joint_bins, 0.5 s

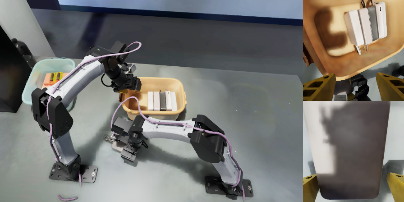R joints 73 125 96 -52 0 0, 130 92 29, 5 15 -99, 96 -28 0, 94. L joints -26 103 102 -73 20 -23, 323 115 211, 10 -42 -90, -13 -90 41, 58. Camera -177 5 863, 57 2 -82, 8 -100 3

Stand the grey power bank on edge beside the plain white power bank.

128 131 126 133 128 128 255 128 128 127 129 128 128 156
